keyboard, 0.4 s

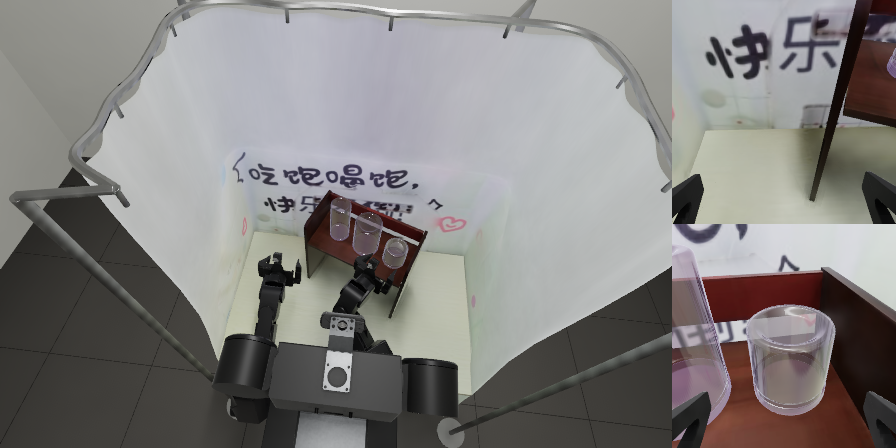R 180 1109 612, 61 18 77, 78 1 -62, 94. L -159 1154 648, 11 34 93, 99 2 -13, 99. Camera 1461, 2 82 57, 100 -2 0

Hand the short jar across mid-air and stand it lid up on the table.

R> d30 f7 w33 e1 x1
